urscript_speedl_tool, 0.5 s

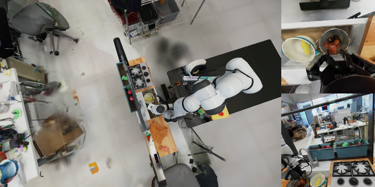R 136 1278 9, -9 100 -3, 27 0 -96, 51. Camera 1360, 0 99 16, 100 0 0

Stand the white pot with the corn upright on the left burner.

speedl(in_tool([0.012, -0.059, -0.081, -0.02, 0.04, -0.43]), a=5)
rq_move(112)
